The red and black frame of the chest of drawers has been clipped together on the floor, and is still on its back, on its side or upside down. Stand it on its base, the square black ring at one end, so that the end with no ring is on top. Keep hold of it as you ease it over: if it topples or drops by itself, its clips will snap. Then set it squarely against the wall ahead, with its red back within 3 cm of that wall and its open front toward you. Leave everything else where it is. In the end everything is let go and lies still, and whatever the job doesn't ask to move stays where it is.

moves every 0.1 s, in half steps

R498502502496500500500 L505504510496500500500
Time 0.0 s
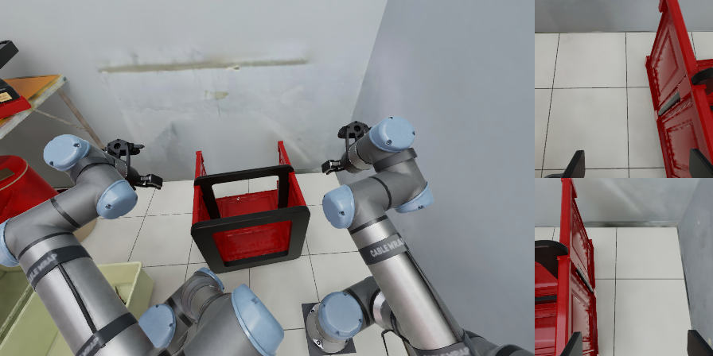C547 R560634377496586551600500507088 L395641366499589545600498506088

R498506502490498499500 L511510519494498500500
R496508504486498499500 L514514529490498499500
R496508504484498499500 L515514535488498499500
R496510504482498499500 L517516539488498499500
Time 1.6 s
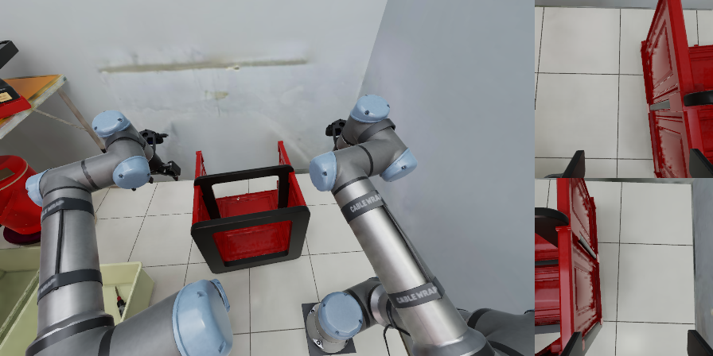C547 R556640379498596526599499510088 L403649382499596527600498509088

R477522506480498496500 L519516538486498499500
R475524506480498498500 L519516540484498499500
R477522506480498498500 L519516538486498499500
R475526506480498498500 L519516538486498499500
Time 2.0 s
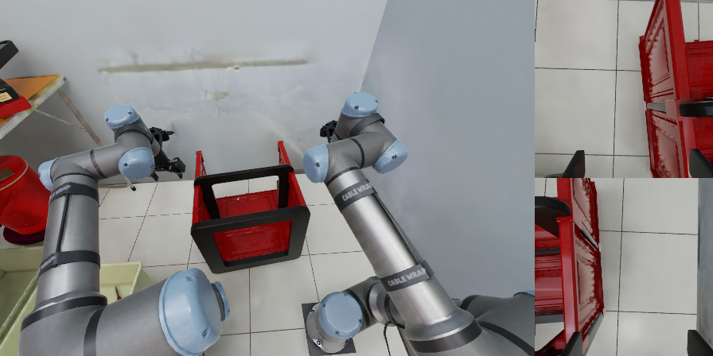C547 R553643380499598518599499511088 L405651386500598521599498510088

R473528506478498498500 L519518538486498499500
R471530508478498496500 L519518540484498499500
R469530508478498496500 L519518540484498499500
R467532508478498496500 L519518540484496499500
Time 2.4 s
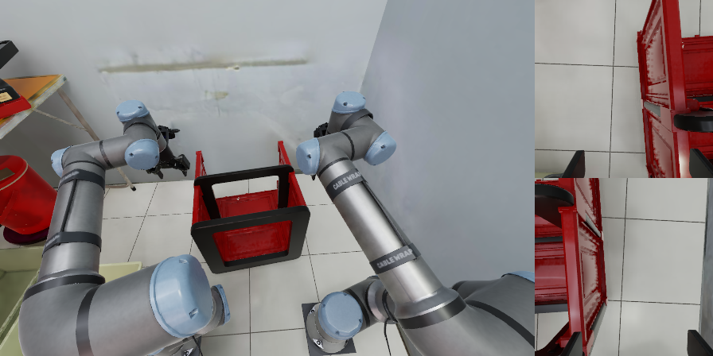C547 R551646380500599510599499512088 L407653390500599516599498511088

R471526506480498498500 L518514533486498499500
R471528506480498498500 L518514533486498499500
R469528506482498499500 L518514533486498499500
R467530508480498498500 L517516535486498499500
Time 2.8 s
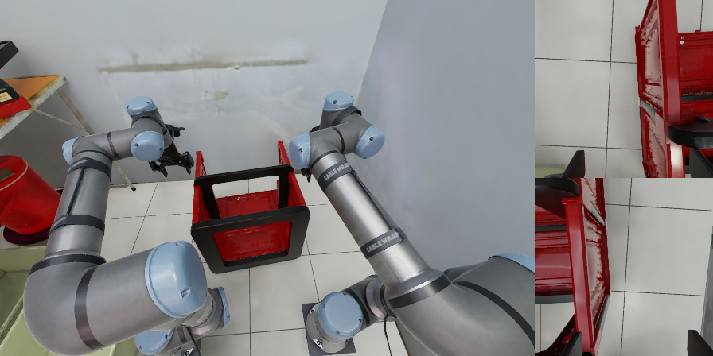C547 R547651381501600501599499513088 L410655395501600509599498512088

R465532507480498498500 L519516536484498499500
R465532507480498496500 L519518536484498499500
R465532507480498496500 L519518536484498499500
R465532507480498496500 L519518536486498499500
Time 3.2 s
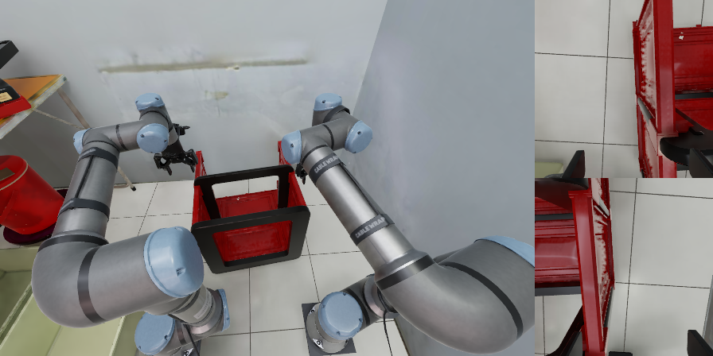C547 R543655382502600492599499514088 L412657399501600502599498513088

R465532509480498498500 L519518538486496499500
R465532509480498498500 L519518538486496499500
R465532509480498498500 L519518538486496499500
R465532509480498498500 L521518538486498499500
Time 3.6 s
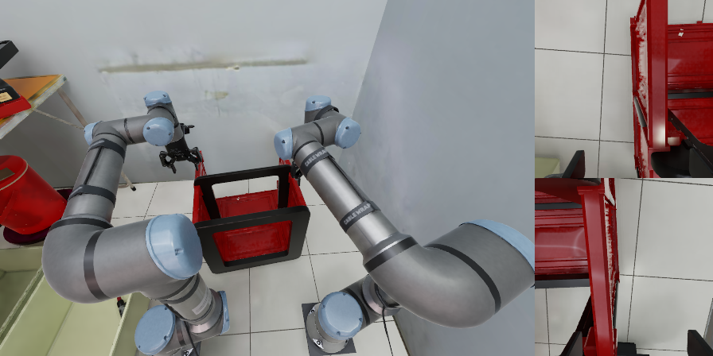C547 R539659383503599484599499515088 L414659404502600496599499515088

R465530509482498497500 L519518538486498499500
R471526508484498497500 L518516531488498499500
R475522508486498499500 L516516529490498499500
R479518506488498499500 L514514527492498499500
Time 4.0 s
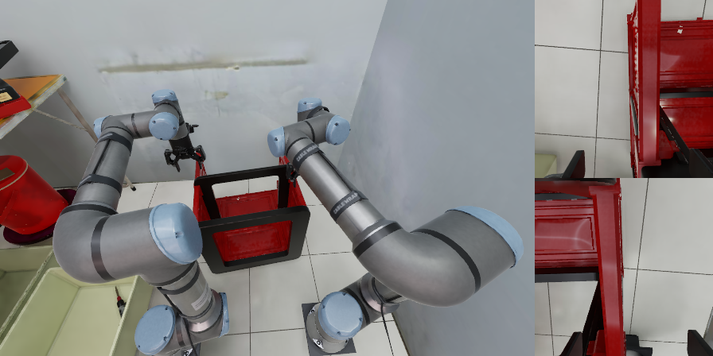C547 R535662384504597477599499516088 L417662408503600491599499516088

R481516507490498499500 L514514525492500499500
R483514507490498499500 L512514525494500500500
R485512507492498499500 L512512523494500500500
R488510505492500499500 L510512521
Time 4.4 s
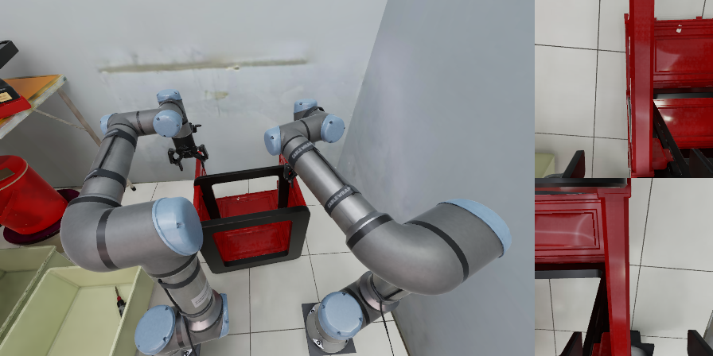C547 R533664385505596473599500516088 L418663411503599488599499516088

R488510505494500500500 L511510519494500502500
R490508505 L509508517
R490508505494500500500 L509508515
R492506503 L507506515496498500500
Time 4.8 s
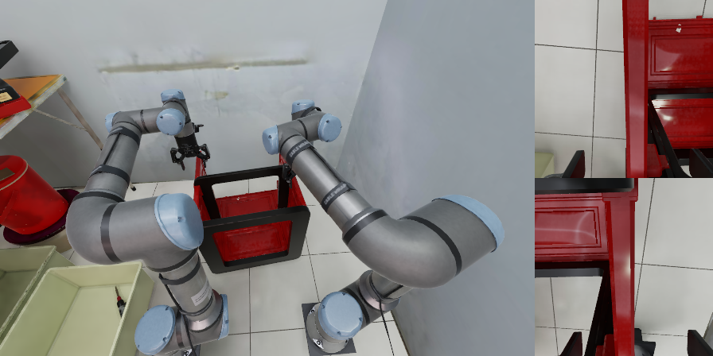C547 R532665385505596471599500516088 L419664413503599486599500516088

R492506503 L507506513
R492506503496498500500 L505506512
R494506504 L505506510
R494504504 L505504510498500500500
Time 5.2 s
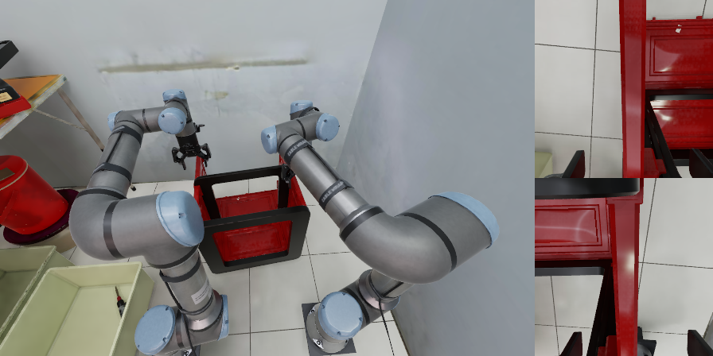C547 R531666385505595469599500517088 L420665414503599485599500517088

R494504504496500500500 L505504508
R494504502 L505504508
R494504502 L503504508
R496502502 L503504508498500500500
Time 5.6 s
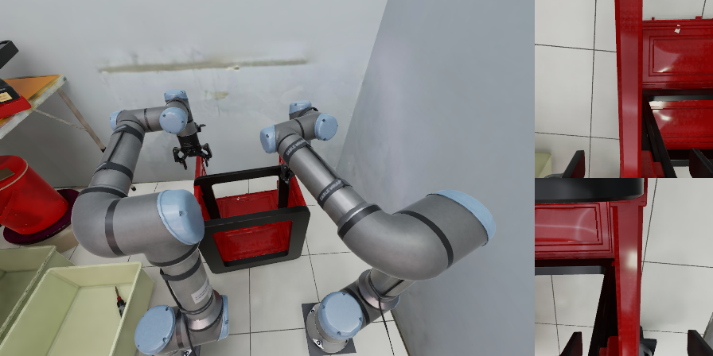C547 R531666386505595468599500517088 L420666415503599485599500517088

R496502502 L503502508
R496502502498500500500 L503502508
R494502504 L504502506
R494504504 L504504506498500500500
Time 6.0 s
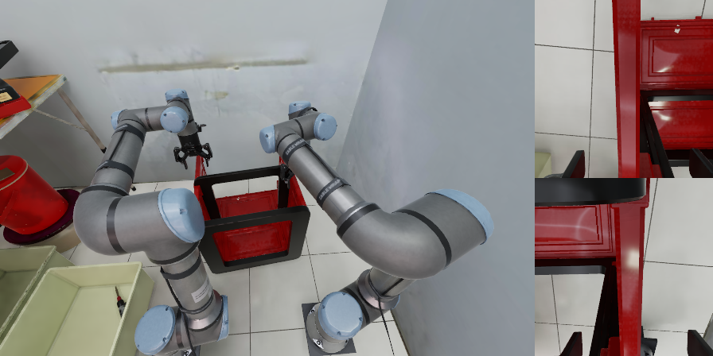C547 R530667386505594467599500516088 L421666416503599484599500517088

R494504504496498500500 L504504506
R496504502 L504504506
R496502502 L504502506
L502502504
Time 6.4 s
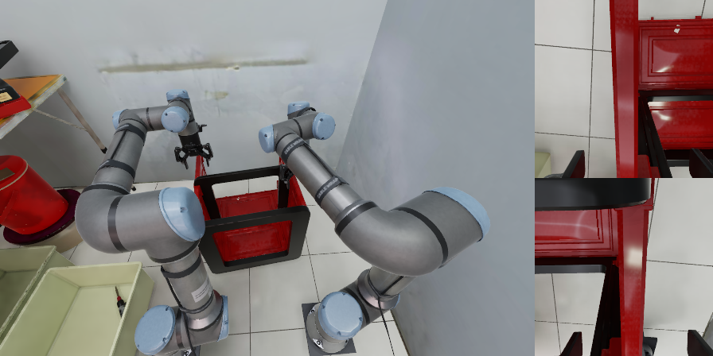C547 R530667386506594466599500517088 L421667416503599483599500517088

hold
hold
hold
hold
R496508498500500500479 L496508500498500500480
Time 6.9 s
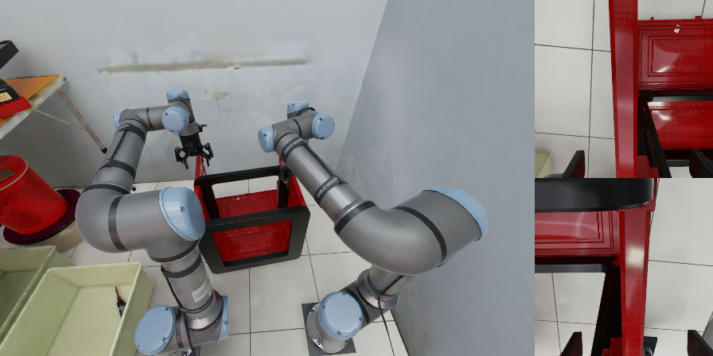C547 R530667386506594466598500517088 L421667416503599483599500517088

R494516496500500500479 L494516498498498500480
R492522493500500500479 L490522495498498500480
R490526493 L488526493
R492522493500500500493 L488522493500498500495
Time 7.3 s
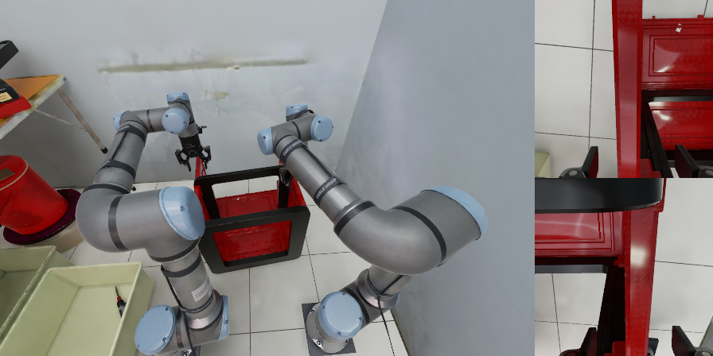C547 R529669386506594466598500517066 L421669416503598482598500518068

R494520494500500500483 L492522493500500500482
R499520492502500500482 L494520494500500500482
R501520492502500500482 L496520494500500500482
R501520492 L498520494
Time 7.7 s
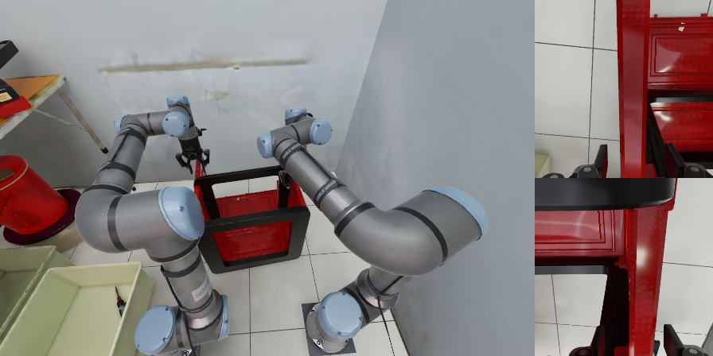C547 R528672385506594466598500518051 L420672415503598482598500518051

R503518492500500500495 L498518496
R502518494 L498516496
R502516494 L498514496
R502514494 L498514496
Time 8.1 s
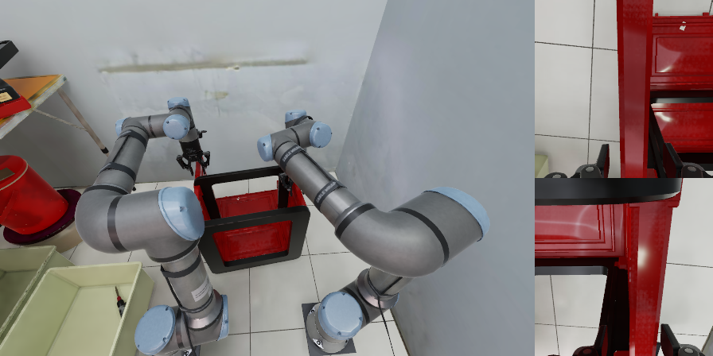C547 R528674384506594466598500518049 L420674415503598482598500518050

R502512494 L498512496
R502512494 L498512496
R500510494 L500510496
R500510496 L500508496
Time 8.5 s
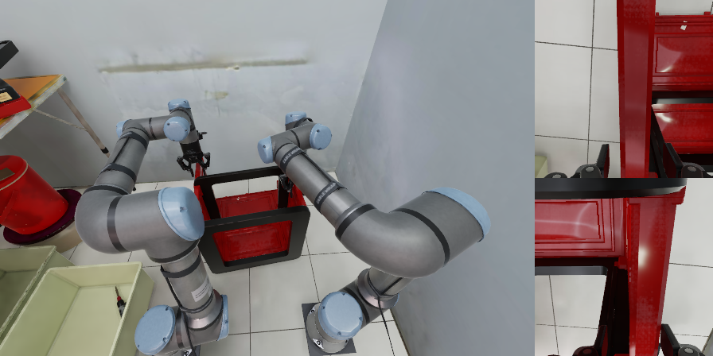C547 R529675384506594465598500518049 L420676415503598482598500518050

R500508496 L500508496
R500508496 L500508498
R502508496 L500508498
R502506496 L498504498
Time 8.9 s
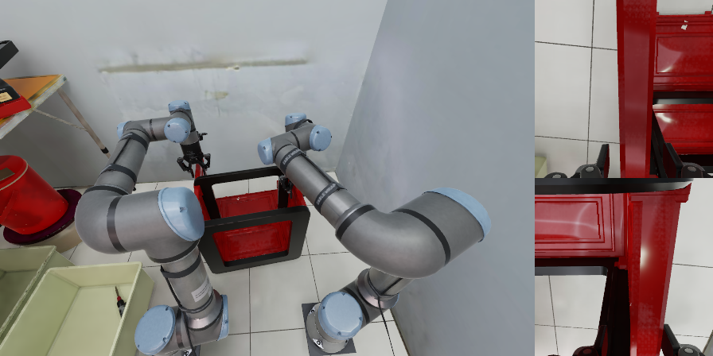C547 R529676383506594465598500518049 L420677415503598482598500518050

R502506496502500500492 L498504498502500500492
R502506496502500500492 L498504498502500500492
R502506496502500500484 L500506496502500500484
R502508498500500500484 L500506496500500500484
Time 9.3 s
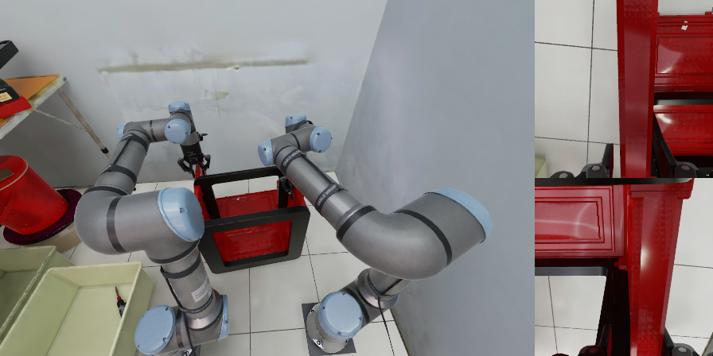C547 R529677383506594466598500518041 L420677415503598483598500518042

R502506498500500500491 L500504498500500500491
R502506498500500500460 L500504498500500500460
R500506496500500500466 L500506498500500500466
R500506498500500500467 L500506498500500500467
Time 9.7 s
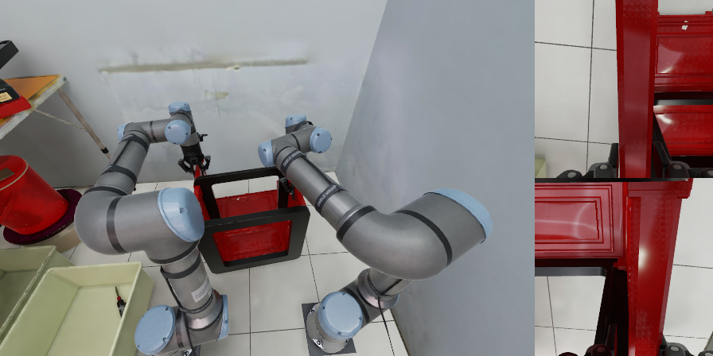C547 R529678383507594466598500518029 L420678414503598483598500518029

R500504498500500500467 L500504498500500500468
R500500498500502502475 L500498496500500500475
R500500498500502502475 L500498496500500500475
R500500498500502502475 L500498496500500500475
hold
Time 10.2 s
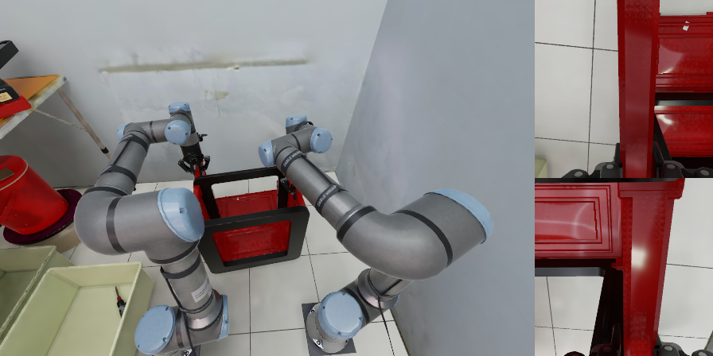C547 R529678383506594466598500518025 L419678414503598483598500518025

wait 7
R506490504500498500490 L503488492500498500490
R511480509500494500490 L503480488500494500490
R517472513500492500490 L503470482500492500490
R521464520502490500490 L503462482500490500490
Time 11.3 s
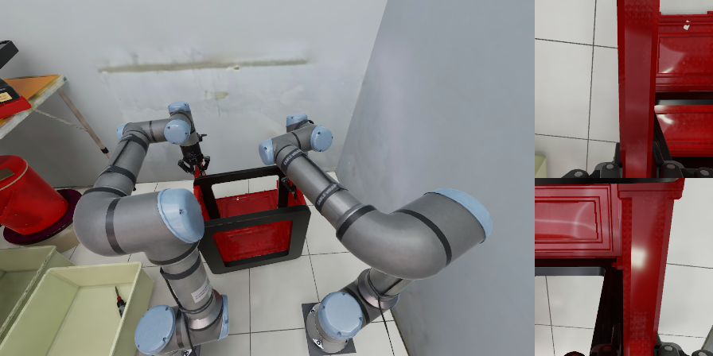C547 R530676383507594466598500520025 L420677413503598482598500520026

R519468517502492500490 L503464484500492500490
R522476522502490500490 L506472480500490500490
R524484526500488500490 L508480475502486500490
R530492532500484500490 L510486469502484500490
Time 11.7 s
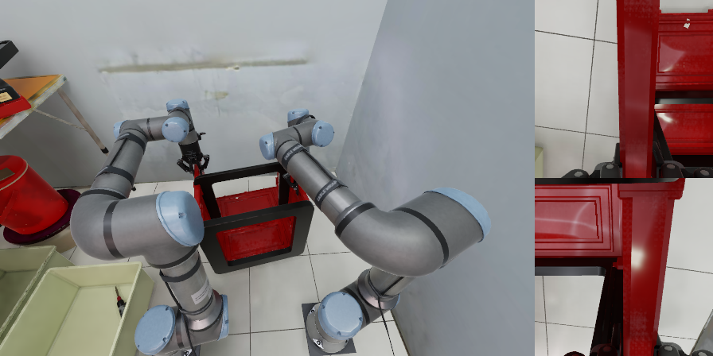C547 R532673386508594466597500524025 L421674411504598482597500524026

R530496532500484500490 L511492467502482500490
R531496536500482500490 L513494465502482500490
R531498536500482500490 L515494465502480500490
R531498538500482500490 L515494463502480500490
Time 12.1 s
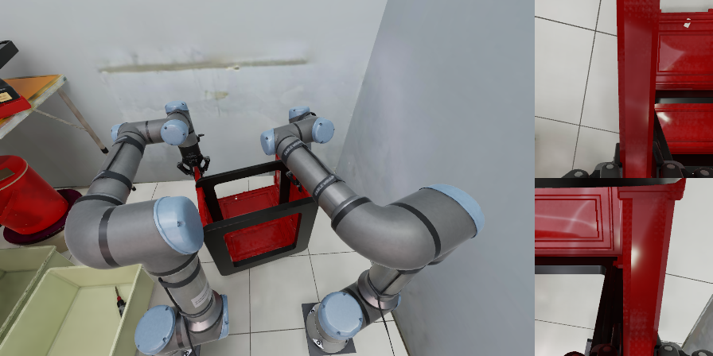C547 R536673390511594467595500531025 L422673407505598483595500531026

R529498536502482500490 L515496465502482500490
R529498538502482500490 L517496465500482500490
R529498538502482500490 L517496463500482500490
R529498540500480500490 L519496461500480500490
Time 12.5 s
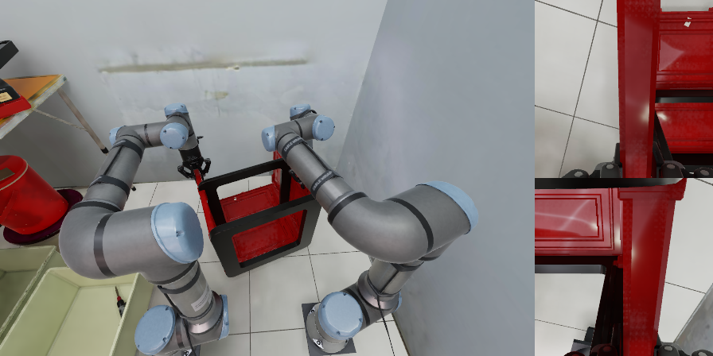C547 R539673395513594468592500538025 L425673402507598483592500538026

R527498538500482500490 L517496465502482500490
R525496538500482500490 L519496463502482500490
R525496540500482500490 L521496463502480500490
R527496542502480500490 L523496462502480500490
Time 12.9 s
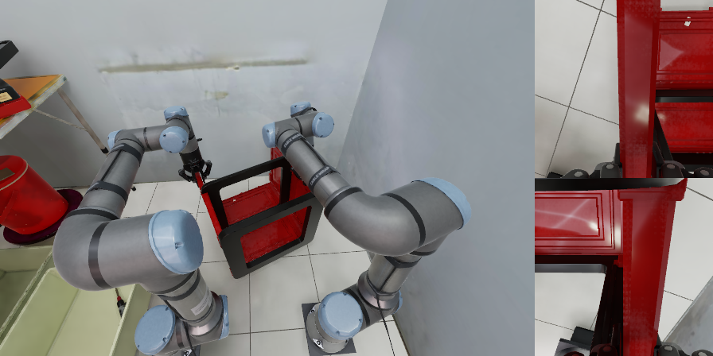C547 R541673399515594469589501546025 L427673398508598484589500545026

R523498538502484500490 L521496465500482500490
R523498536502484500490 L521496465500482500490
R521498536502484500490 L521496467500484500490
R519498534502484498490 L521496467502484500490
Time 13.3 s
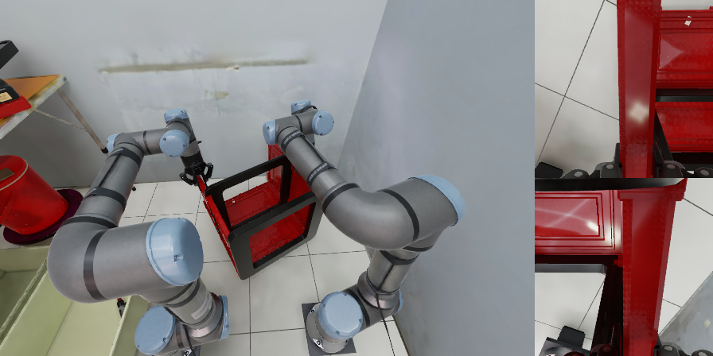C547 R544673403517594470585501552025 L430673394510598484585500552026

R519498534500486498490 L520496469502484502490
R518498531500486498490 L518496471502486502490
R516500527500488500490 L518500475502488502490
R514502523500490500490 L516502479500488500490
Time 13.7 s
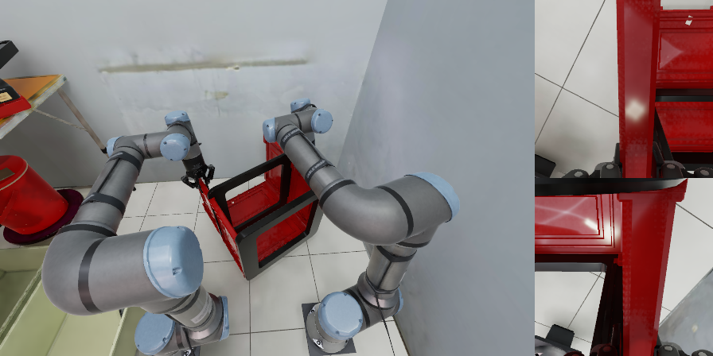C547 R545673407520594471582500557025 L432673390510598485582500557026

R512504521502490500490 L513506481500490500490
R511506519502492500490 L511506483500492500490
R511506517502492500490 L511506485502492500490
R509506515502494500490 L509506487502494500490
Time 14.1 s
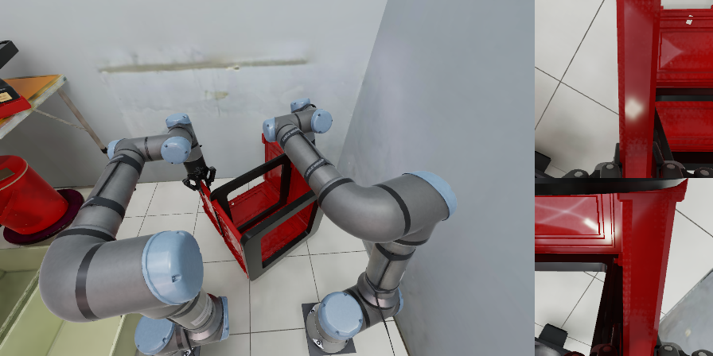C547 R546674409521594472580501560025 L434674388511598485580500560026

R509504515 L509504489502494500490
R509504513502496500490 L509504491
R507504513502496500490 L507504490500494500490
R507504511 L507502490
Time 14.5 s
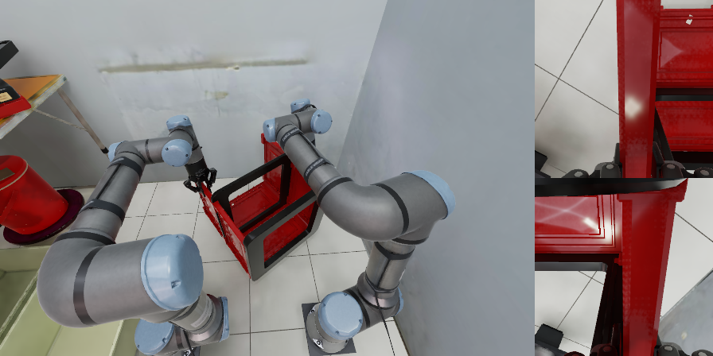C547 R547675410521594472578501562025 L435675387511598486578500562026

R507502511500496500490 L507502492
R507502511 L505502492
R507502509 L505502492502496500490
R507500509502496498490 L505502492
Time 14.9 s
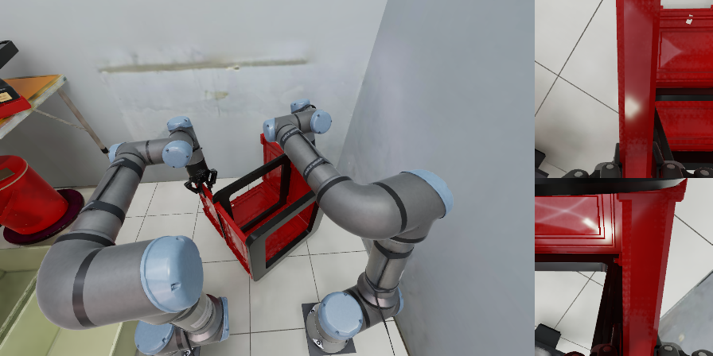C547 R547676412521594472577501563025 L435676386511598486578500563026

R508500507 L504502494
R506502506 L502502496
R506504504 L502504498
R504506502 L500504498
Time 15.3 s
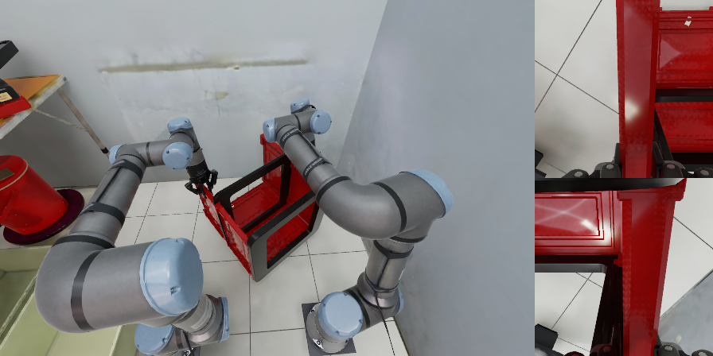C547 R547676412522594473577500564025 L436676386511598486577500564026

R504506502 L500504498
R504506502 L500506498
R504506500 L498506498
R504504500 L498504498
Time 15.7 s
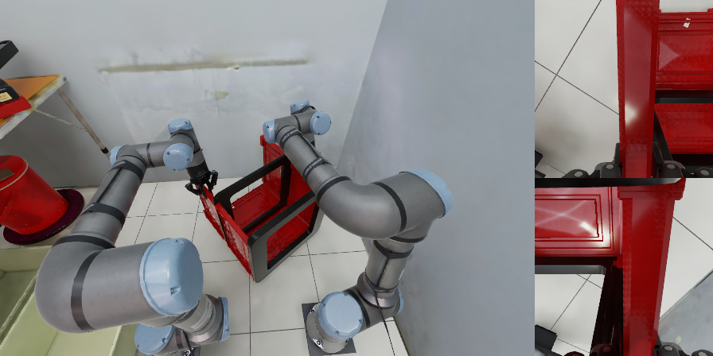C547 R547677412522594473577500564025 L436677386511598486577500564026

R504504500
R504502500
R504500500
R504500500
R504500500
R504500500
R504498500
R504498500
R504498500
R504498500
R504498500
R504498500
R504498500
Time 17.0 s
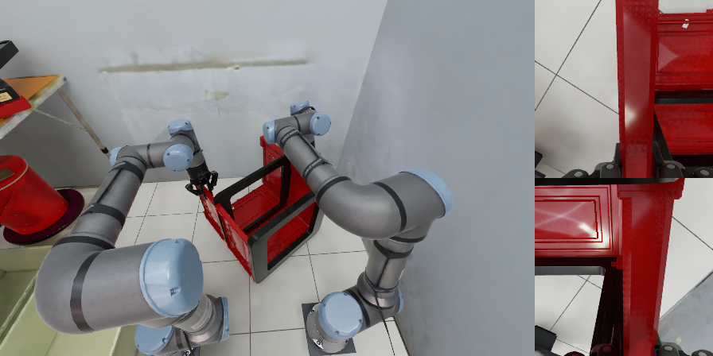C547 R547678412522594474577500564025 L436677385511598486577500564026

R504498500 L498498502500500500540
R504498500 L498496502500500500540
R504498500 L498494502500500500540
R504498500 L498494502500498500540
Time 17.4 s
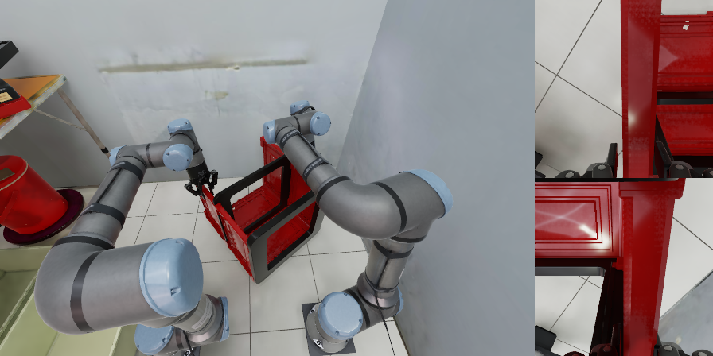C547 R547678412522594474577500564025 L436677386511598487577500564043

L500484502500500500532
L498474504500500500516
L498464506
L496460506
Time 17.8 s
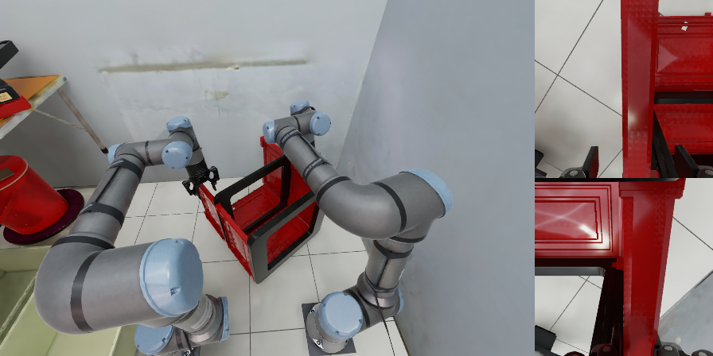C547 R547678412522594474577500564025 L435674386511598487577500564067

L489466513498498498500
L482474521494498498500
L478482528492498495500
L473488532490498493500
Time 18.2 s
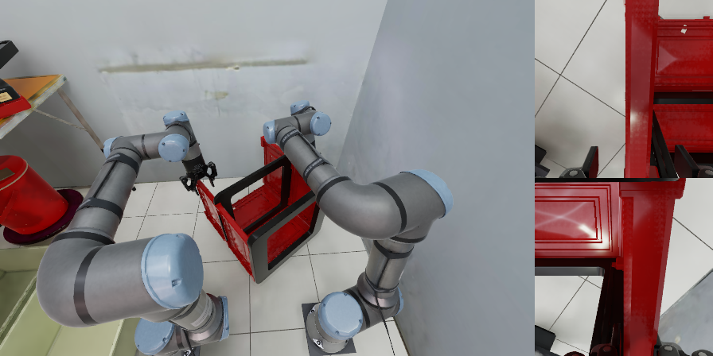C547 R548678412523594474577500564025 L433671388512598485576500564067

L471490536490498493500
L471490536491498491500
L473492534490498493500
L473498534491496491500
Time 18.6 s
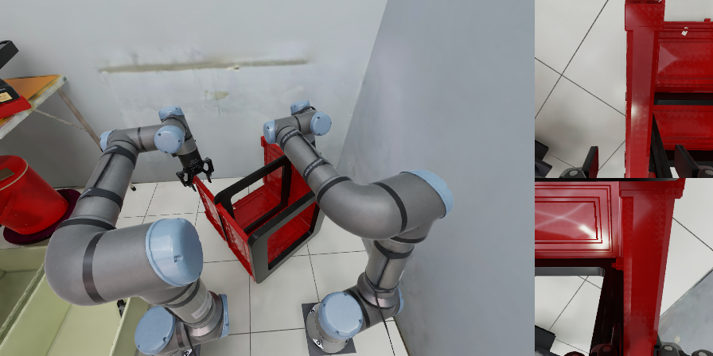C547 R548677412523594474577499564025 L430669392515597482576500565067

L473504534491496491500
L471508534489496491500
L471510534489498491500
L471512536489498491500
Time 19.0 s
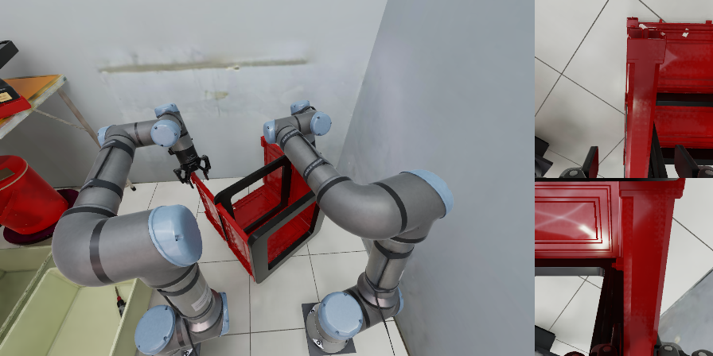C547 R548677412523594474577499564025 L427670396519596478575501566067

L471512536489498489500
L471514536489498489500
L476512530491498491500
L476514528491498491500
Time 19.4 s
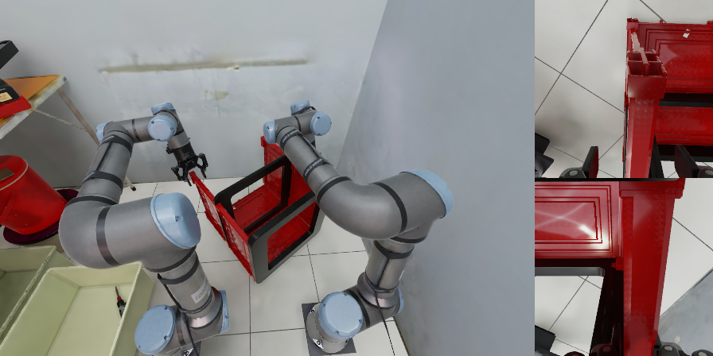C547 R548677412523594474577499564025 L423671400522594474575500567067

L476516528491498491500
L476518530489498491500
L473520532489498489500
L473522532487498489500
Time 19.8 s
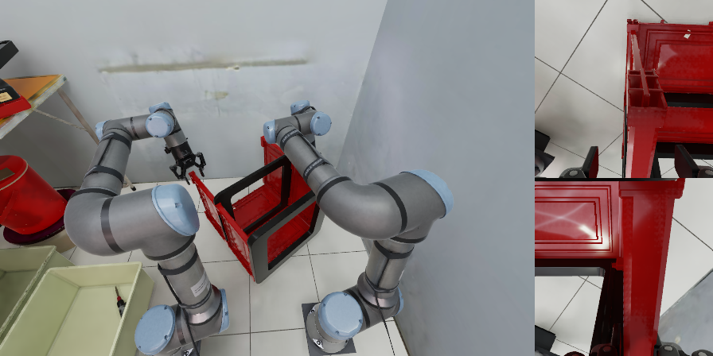C547 R548677412522594474577500564025 L420673404526592470574501567067

L471522532487498489500
L471522532487498489500
L478518526489498491500
L478522524489498489500
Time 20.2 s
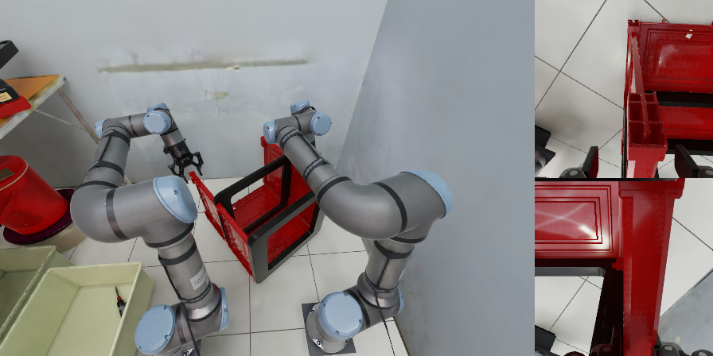C547 R548677412522594474577500564025 L417675407530589466574501568067

L480526525489498489500
L478530524489498489500
L478532526487498487500
L478534526487498487500
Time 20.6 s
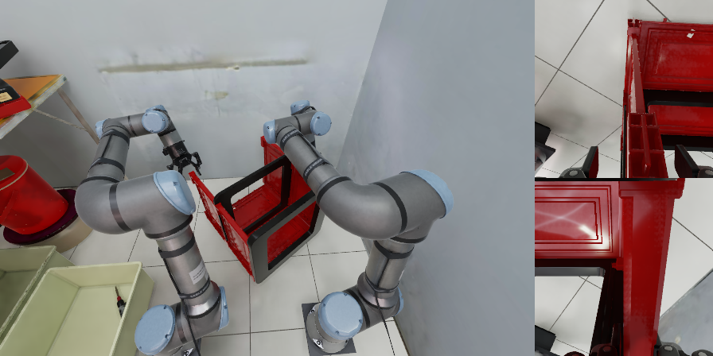C547 R548677412522594474577500564025 L414678410534586462573501568067

L478536526487498487500
L478534524487500487500
L480536521487500489500
L483540519487500489500
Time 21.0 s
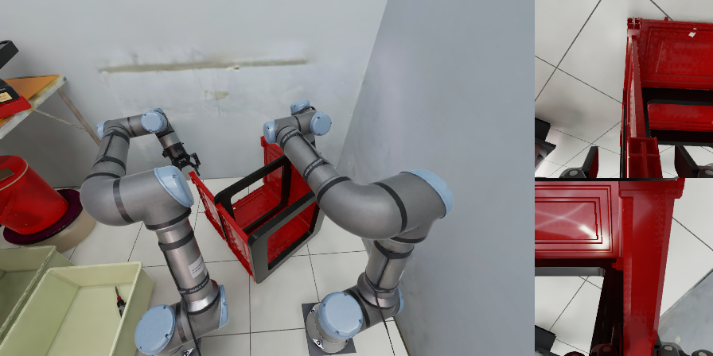C547 R548677412522594474577500564025 L411682413539582458573501568067

L485542515487500487500
L487546515487500487500
L489546513487500487500
L489548513487500487500
